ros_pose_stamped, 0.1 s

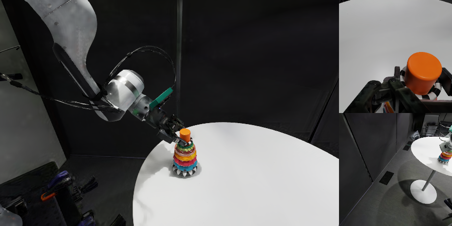R 579 -163 161, 36 -79 -50, -91 -42 1, 59. Camera 186 -484 542, 61 63 -47, 72 -70 -1
pose: {position: {x: 0.5794, y: -0.1625, z: 0.1613}, orientation: {x: 0.732, y: -0.464, z: 0.419, w: 0.273}}
gripper: {position: 0.0589}

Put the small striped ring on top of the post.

pose: {position: {x: 0.5879, y: -0.1632, z: 0.1550}, orientation: {x: 0.731, y: -0.466, z: 0.419, w: 0.270}}
gripper: {position: 0.0787}
